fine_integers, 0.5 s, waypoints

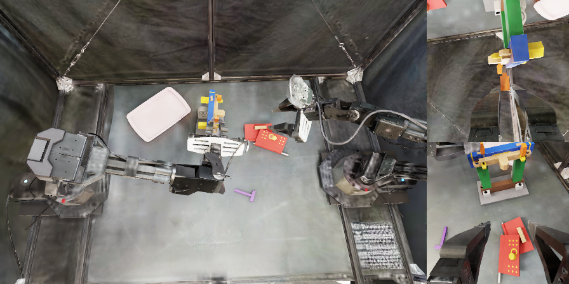R 150 -176 202, 24 73 -64, 95 -33 -1, 50. L 143 -4 207, 88 -5 -48, 9 99 6, 12. Camera -171 24 869, 35 -2 -94, -4 -100 1
14992,-17589,20164,-20134,-14243,-9277,4960,14296,-393,20686,1255,20641,100,1208

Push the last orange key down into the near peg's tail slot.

14992,-17604,20144,-20146,-14247,-9260,5024,13633,-722,20190,1361,20518,-257,0
